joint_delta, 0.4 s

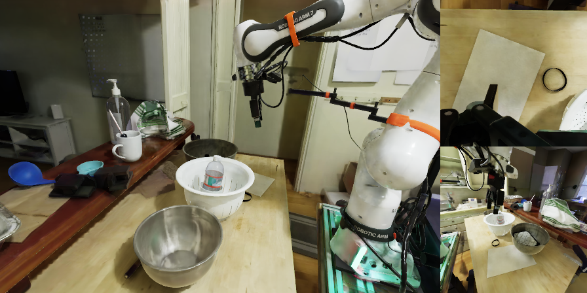R joints -5 -18 -11 -127 -11 98 -23, 374 -157 295, -25 -7 -97, -17 98 -2, 88. Camera 212 636 512, 35 -86 -37, -92 -39 4

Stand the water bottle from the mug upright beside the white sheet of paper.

R567505572468575627559500
